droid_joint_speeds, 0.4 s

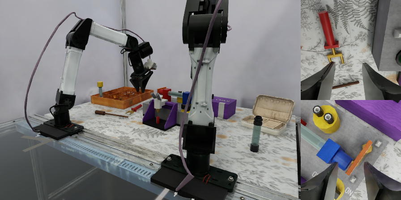R joints 16 82 62 -14 -13 -3, 388 -154 200, 72 45 -53, 48 -87 -8, 35. L joints -22 107 89 -51 -2 -14, 380 159 126, 38 -8 -92, -12 -99 3, 37. Camera -482 -471 350, 81 53 -26, 55 -84 -1

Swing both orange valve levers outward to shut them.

[0.16, 0.16, 0.25, -0.32, 0.41, 0.26, 0.68, -0.19, 0.00, 0.08, 0.28, -0.06, 0.07, 0.72]
